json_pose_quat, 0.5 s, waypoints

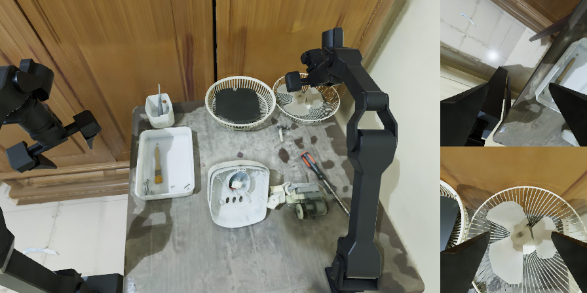R 595 -364 102, 56 6 -82, 12 -99 1, 86. L 314 325 181, 6 0 -100, 53 -85 3, 86. Camera -61 -6 710, 57 -5 -82, -9 -100 0
{"right": {"position": [0.595, -0.364, 0.102], "rotation": [0.013, -0.953, -0.056, -0.297], "gripper": 0.086}, "left": {"position": [0.314, 0.325, 0.181], "rotation": [0.009, 0.960, 0.277, 0.031], "gripper": 0.086}}

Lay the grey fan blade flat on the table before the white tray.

{"right": {"position": [0.602, -0.367, 0.084], "rotation": [0.014, -0.953, -0.059, -0.296]}, "left": {"rotation": [0.009, 0.960, 0.278, 0.029]}}
